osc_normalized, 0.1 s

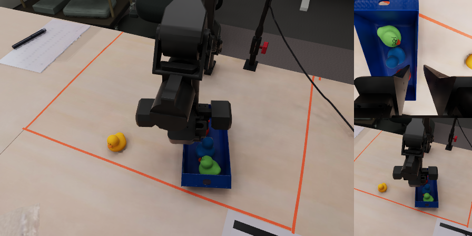R 305 31 55, 0 1 -100, 26 -97 -1, 28. Camera 614 130 500, -60 -22 -77, -32 95 -2

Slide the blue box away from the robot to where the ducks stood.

[0.000, 0.000, 0.091, -0.009, 0.001, -0.001, -0.39]
